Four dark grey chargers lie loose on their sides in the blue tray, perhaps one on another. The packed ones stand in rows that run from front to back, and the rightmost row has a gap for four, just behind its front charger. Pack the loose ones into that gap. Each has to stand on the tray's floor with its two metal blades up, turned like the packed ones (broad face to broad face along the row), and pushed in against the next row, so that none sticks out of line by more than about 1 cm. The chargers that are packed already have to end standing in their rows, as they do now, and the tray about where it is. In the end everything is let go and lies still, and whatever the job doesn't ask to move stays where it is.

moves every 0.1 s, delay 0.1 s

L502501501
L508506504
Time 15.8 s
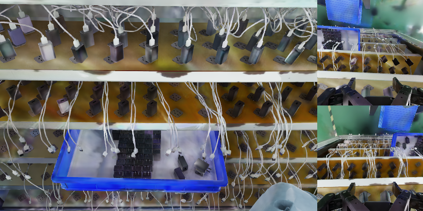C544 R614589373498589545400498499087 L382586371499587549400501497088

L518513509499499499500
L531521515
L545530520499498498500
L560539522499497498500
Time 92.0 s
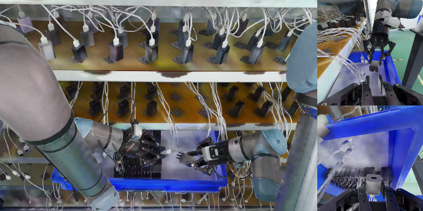C544 R526689372426564521485514402035 L505680373580558514505516401024

R492489498513478505490
R490486497509485504490 L502494495
R487483496506491502490 L504488491
R485480494503496501490 L506484486
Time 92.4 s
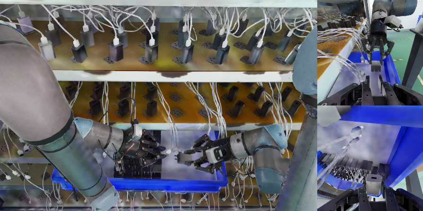C544 R523686372421559514500524403035 L505679372581557514505516401024

R482478493 L506481483
R486483495 L505485486
R490488496 L503490490
R494493498 L502495495
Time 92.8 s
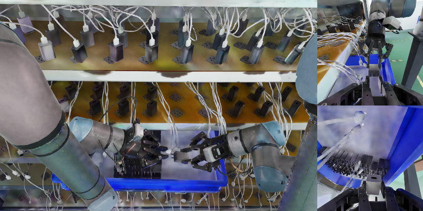C544 R520681370420559514502525403035 L507674369581557514505516401024

R497497499 L500498497
R498499499
hold
hold
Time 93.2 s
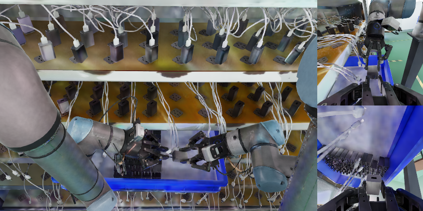C544 R519680370420559514502525403035 L507674368581558514505516401024

hold
hold
hold
hold
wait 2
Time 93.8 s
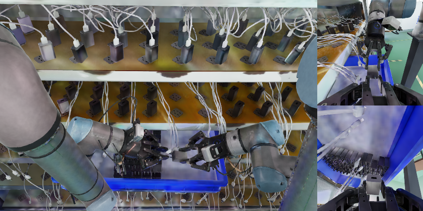C544 R519680370420559514502525403035 L507674368580558514505516401024

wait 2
L503501501
L504503501499500499500
L505504501
L505504501
L505504500
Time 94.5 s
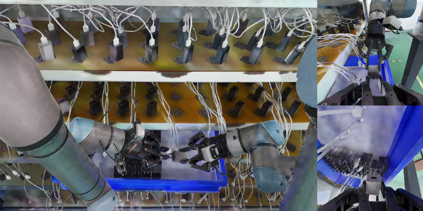C544 R519680370420559514502525403035 L508675369581557513505516401024

L505504500499499500500
L505504500
L505504500
L505504501
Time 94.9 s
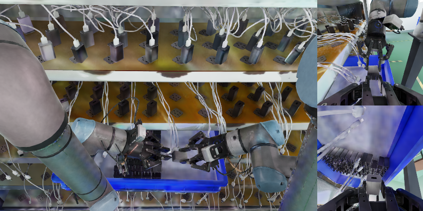C544 R519680370420559514502525403035 L509676369581557514506515401024

L504504501
L504503500
L503503500
L503503500
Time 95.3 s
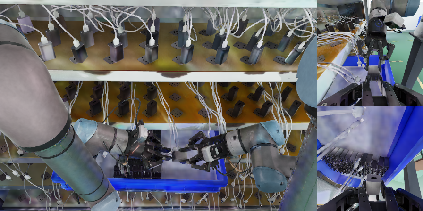C544 R519680370420559514502525403035 L510677369581557514506515401024

L503503500
L504503500
L504502500
L504502500
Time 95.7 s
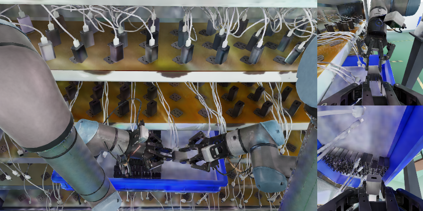C544 R519680370420559514502525403035 L510677369581557514506515401024

L504502500
L503502500
L503502500
L502502500499500500476
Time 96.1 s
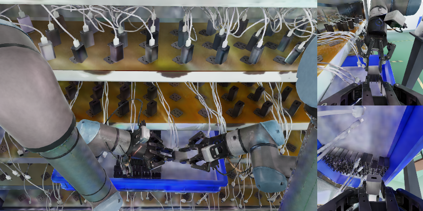C544 R519680370420559514502525403035 L511678369581557514506515401024

L502502500499500500476
L501501500499500500476
hold
L500501500499500500485
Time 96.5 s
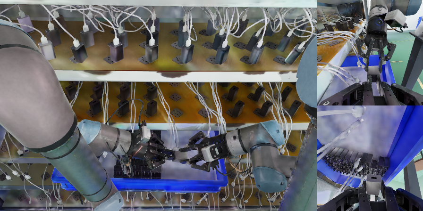C544 R519680370420559514502525403035 L512678369581557513506515401015

L500501500499500500485
R500499500500500500516 L500501500500500500485
R501499500500500500516
R503497500500500500516
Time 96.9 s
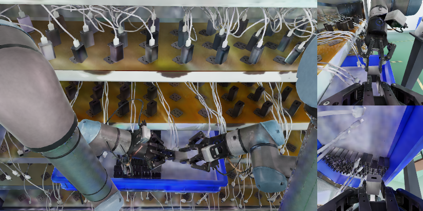C544 R519680370420559514502525403035 L512678369581557513506514401015

R506495499500500500516
R510492498500500500514
R514490497
R516489497 L500503499505505504490
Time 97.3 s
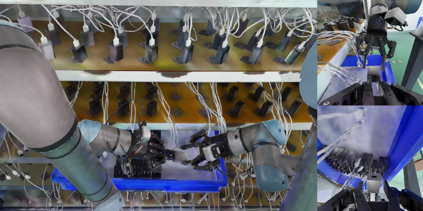C544 R520679370420559514502525403051 L512678369581557513506514401015

R517487497 L500506499510509509490
R516486497 L500509499514514513490
R515484497 L501509500517516516490
R513483498 L501510501519518517490
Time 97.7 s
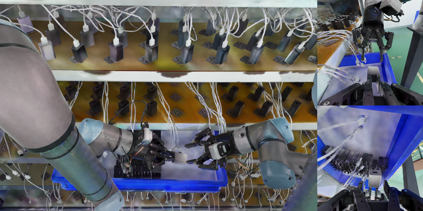C544 R524676369420559514502525403051 L512680369577562512497523403015

R512481498 L501510502519519518490
R511480498 L501510503519519519490
R511479499 L501511503518520520490
R510479500 L501511503518520520490
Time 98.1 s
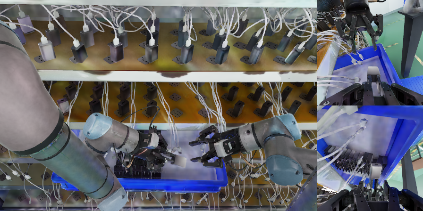C544 R527671369420559514502525403051 L512683369569572511477536409015

R510479500 L501511504517520521490
R510481500 L501511504516520521490
R509483500 L500511504516521521490
R507488500 L500511504515521521490
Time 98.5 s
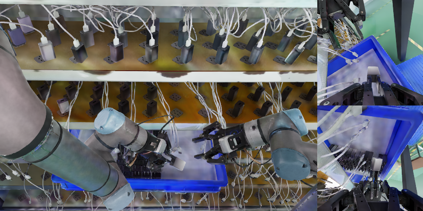C544 R529666369420559514502525403051 L512687370557581512456542421015

R505492500 L500511504514522522490
R503496500 L500510504513522522490
R502498500 L500510505512522522490
L500510505511523521490
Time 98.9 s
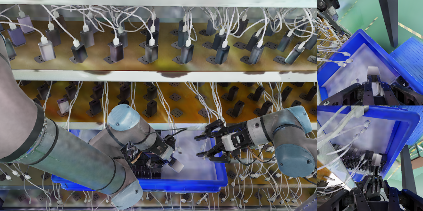C544 R530664368420559514502525403051 L512690371541590513433540437015

L500510505511523521490
L499510505510524521490
L499510504509524521490
L499510504509525521490
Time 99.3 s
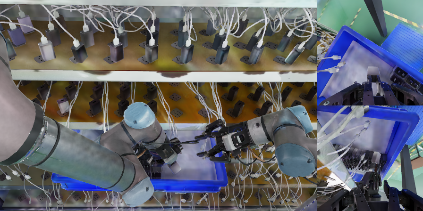C544 R531664368420559514502525403051 L511693372529595514418532453015

L499511504508525521490
L498512504508526520490
L498512504507526520490
L497512503507526519490
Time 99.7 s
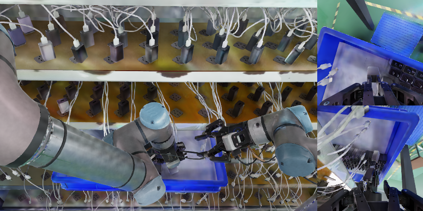C544 R531664368420559514502525403051 L511696373516597516406520474015

L497512503507527519490
L495512502506524517490
L494513502505521515490
L491513502504515510490
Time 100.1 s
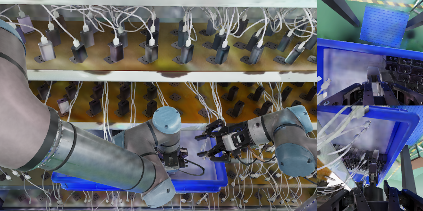C544 R531664369420559514502525403051 L510699374505598519400506495015

L490513501502509506490
L490511501501505503490
L488510500
L488508500
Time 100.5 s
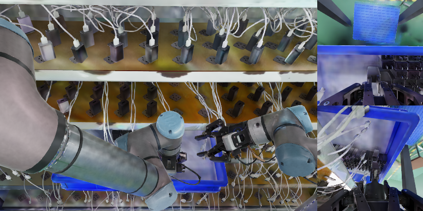C544 R531664369420559514502525403051 L508701374501598521400501503015

L487506501
L488505501
L489504501
L490503500
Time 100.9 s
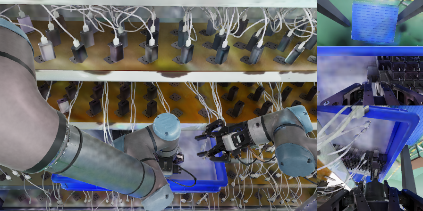C544 R531664369420559514502525403051 L505703374501598521400500504015

L491502500
L491501500
L492501501
L493500501
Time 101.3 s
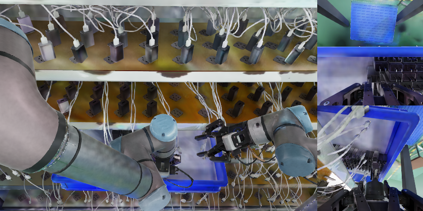C544 R531664369420559514502525403051 L503704374501598521400500504015

L494500501
L495499501
L495499500
L495499500
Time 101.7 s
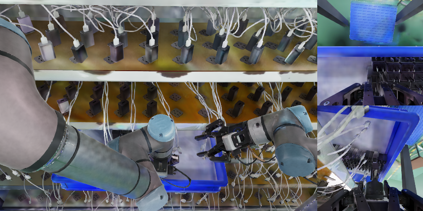C544 R531664369420559514502525403051 L502704374501598521400500504015

L496499500
L496499500
L496499501
L496499501
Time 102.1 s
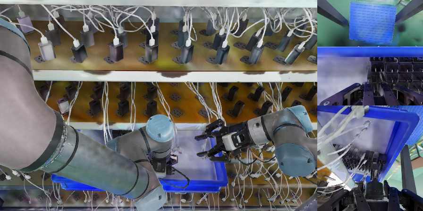C544 R531664369420559514502525403051 L501704374501598521400500504015

L496499501
L496499500
L496499500
L496499500
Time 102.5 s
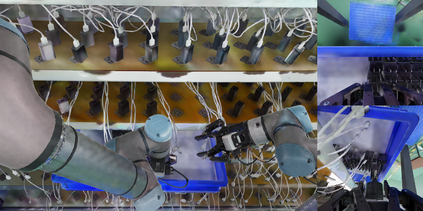C544 R531664369420559514502525403051 L500705374501598521400500504015

L496499500
L497499500
L498498500
L499498501
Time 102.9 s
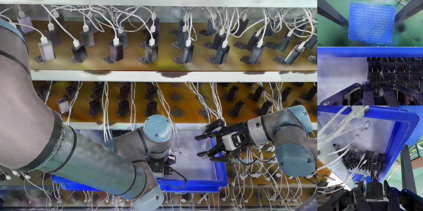C544 R531664369420559514502525403051 L499705374501598521400500504015

hold
hold
hold
L500499500500500500514
L500500500500500500509
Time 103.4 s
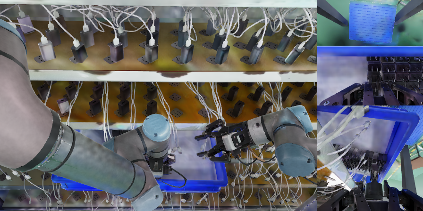C544 R531664368420559514502525403051 L499704375501598521400501504015

L500498500500500500509
L500497500500500500509
L500488500500500500508
L500480500
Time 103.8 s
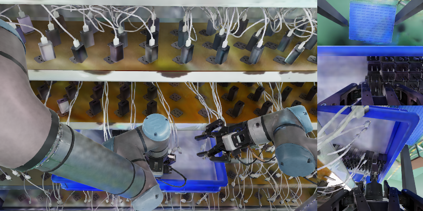C544 R531664369420559514502525403051 L499703375501598521400501504024

L500468497500500500526
L501458494500500500526
L501451491500500500526
L501447489500500500526
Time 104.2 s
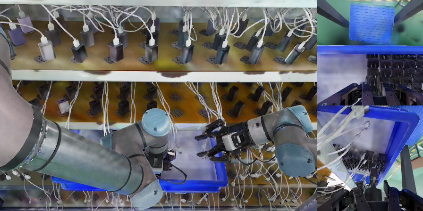C544 R531664369420559514502525403051 L498696374501598521400500503034

L501445488501500500516
L501445488
L500444488
L500444488
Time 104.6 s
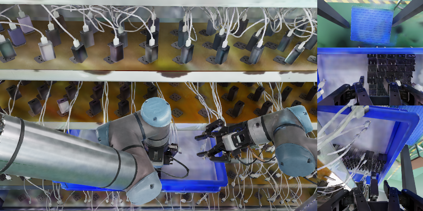C544 R531664369420559514502525403051 L498682371501598521400500504050

L500457491
L501471494
L501484496
L501492498
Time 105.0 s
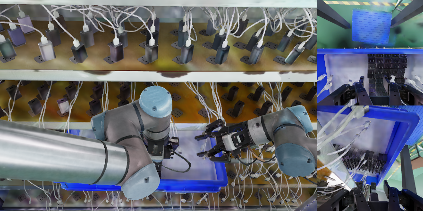C544 R531664368420559514502525403051 L498673369501598521400500504050

L501496499
L501498500
hold
hold
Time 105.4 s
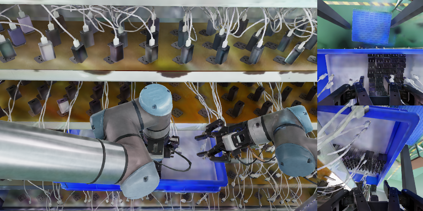C544 R531664369420559514502525403051 L498672369501598521400500504050

hold
hold
hold
hold
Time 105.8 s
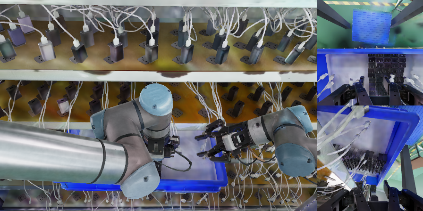C544 R531664369420559514502525403051 L499672369501598522400500504050

hold
hold
hold
hold
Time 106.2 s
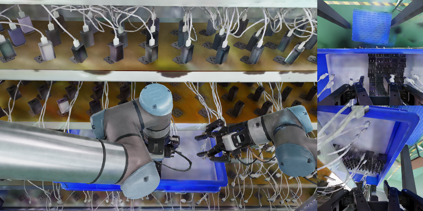C544 R531664369420559514502525403051 L499672369501598522400501504050

hold
hold
hold
hold
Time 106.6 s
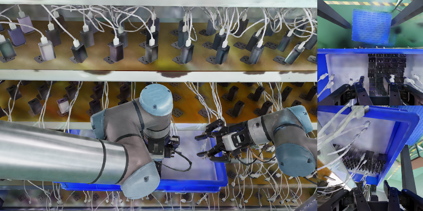C544 R531664368420559514502525403051 L499672369501598522400500504050

done
